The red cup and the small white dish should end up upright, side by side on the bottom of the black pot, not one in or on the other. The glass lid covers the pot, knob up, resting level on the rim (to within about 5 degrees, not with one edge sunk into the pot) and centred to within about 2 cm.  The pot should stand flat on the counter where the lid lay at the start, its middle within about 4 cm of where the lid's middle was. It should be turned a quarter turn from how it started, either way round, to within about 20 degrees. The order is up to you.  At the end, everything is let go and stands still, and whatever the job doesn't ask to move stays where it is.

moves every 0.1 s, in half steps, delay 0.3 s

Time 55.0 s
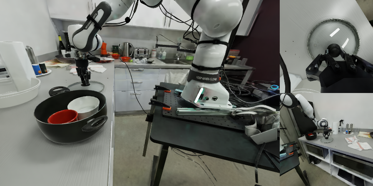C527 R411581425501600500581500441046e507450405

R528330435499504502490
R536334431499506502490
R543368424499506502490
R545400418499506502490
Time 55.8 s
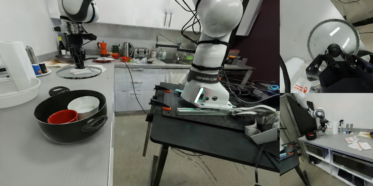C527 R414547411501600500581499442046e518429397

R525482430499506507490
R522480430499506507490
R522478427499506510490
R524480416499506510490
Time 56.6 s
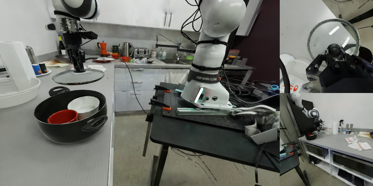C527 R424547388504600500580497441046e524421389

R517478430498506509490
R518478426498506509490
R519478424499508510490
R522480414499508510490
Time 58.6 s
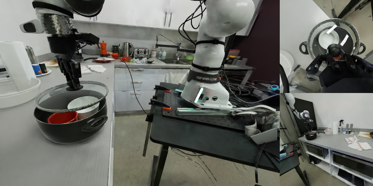C527 R440549344505600501578497438046e528415375

R493484481499502510490
R490482487499502510490
R488482490498502512490
R486480491498502512490
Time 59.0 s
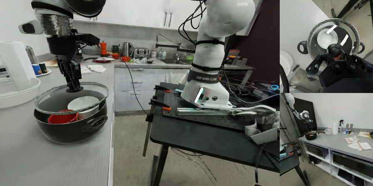C527 R441549342505600501578497437046e528415374

R488480493499502510490
R487480494499502510490
R491482495499502507490
R495486496501502506490
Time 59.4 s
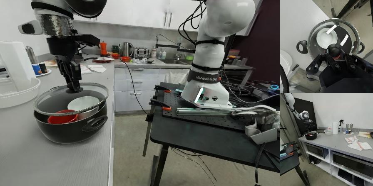C527 R441549341504600500578497437046e529415374

R498492499
hold
hold
hold
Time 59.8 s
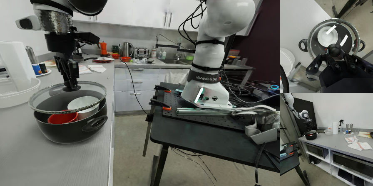C527 R440547340501600500577499437046e530414373

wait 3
R496512499
R494520498
R494532495
R494540495
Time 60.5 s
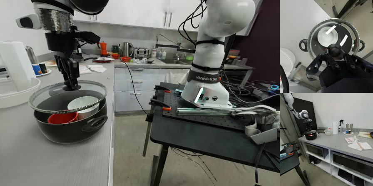C527 R440547340500600500577500436046e530414373

R494544495
R493540496
R493534496
R493530496
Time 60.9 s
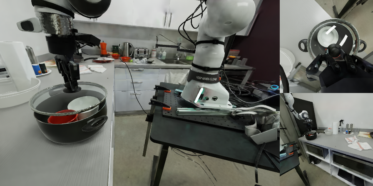C527 R440549340500600501577501437046e529415373

R490528497
R490524497
R491522498
R491520498
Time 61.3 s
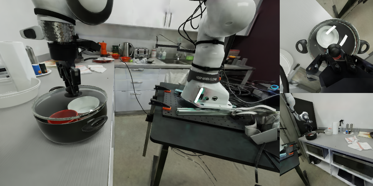C527 R440553340500600501577500437046e527416374

R490516497
R490514497
R490514497
R490514497
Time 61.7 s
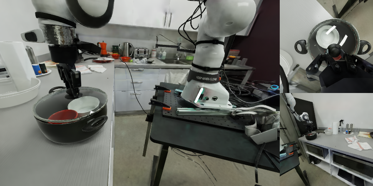C527 R440555340500600500577500437046e526417373

R490514497
R491514498
R493514496
R496512499
R498510499
R503510500
R503510500
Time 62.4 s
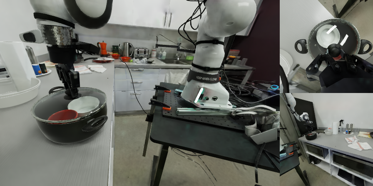C527 R439555339500600500577500436046e525418373

R501510498498500499526
R501508498498500499526
R501508498500500500526
R503506500500500500520
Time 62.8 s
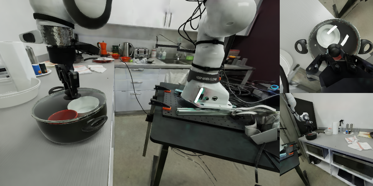C527 R439555340500600500577500436046e524418373

R504500501500500500511
R506494502
R505492504
R506492502
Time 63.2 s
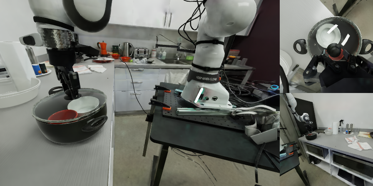C527 R439557339500600500577500436071e523419373

R506492502
R506492502
R506492502
R506494502
R506496502
R509486502
R506474502
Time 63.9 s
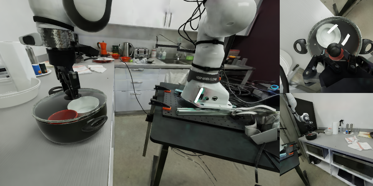C527 R438557339500600500577500436072e523419373

R493456512
R481442523
R462448539
R442460551498498493500
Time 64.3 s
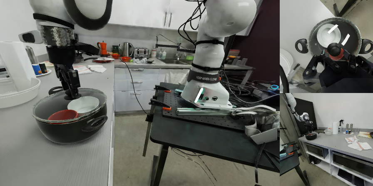C527 R438555340498600500577502436072e525418373

R438478550497496495500
R429498550495496493500
R425516549495496493500
R422528547494496492500
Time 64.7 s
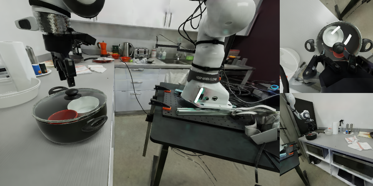C527 R433547346497600502576503435072e527416374

R419540547494496492460
R415548549494496492460
R416552547495496493461
R436546533495496493470
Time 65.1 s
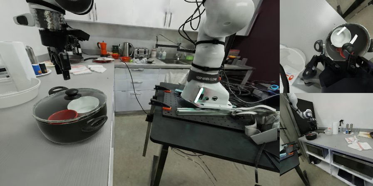C527 R424545355497600502576504435071e524419377

R443544528497494495479
R450540523497494495488
R451536524497494495500
R455534525498494493500
